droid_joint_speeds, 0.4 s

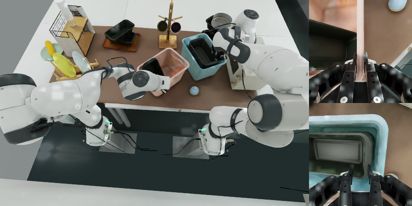R joints -3 -31 7 -146 10 127 64, 430 -356 215, 21 8 -98, -87 -43 -22, 32. L joints -29 -34 -48 -155 -8 157 -20, 210 -27 167, 44 -28 -85, -71 -69 -14, 14. Camera -272 -10 951, 41 3 -91, 8 -100 1

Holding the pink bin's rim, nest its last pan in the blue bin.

[0.19, -0.05, 0.06, 0.00, 0.23, 0.01, -0.03, 0.63, 0.00, 0.00, 0.00, 0.00, 0.00, 0.00, 0.00, 1.00]
